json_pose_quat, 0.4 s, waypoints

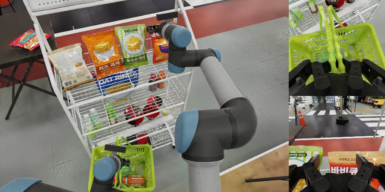R 997 -376 1117, 94 -6 -34, -6 -100 0, 75. L 563 5 701, 41 -23 -88, -50 -86 0, 0. Camera 160 24 1656, 60 -23 -77, -37 -93 -1
{"right": {"position": [0.997, -0.376, 1.117], "rotation": [0.017, 0.819, -0.026, 0.573], "gripper": 0.075}, "left": {"position": [0.563, 0.005, 0.701], "rotation": [0.062, 0.936, -0.254, 0.234], "gripper": 0.000}}

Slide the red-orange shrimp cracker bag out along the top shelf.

{"right": {"position": [1.002, -0.376, 1.117], "rotation": [0.018, 0.819, -0.029, 0.573], "gripper": 0.064}}
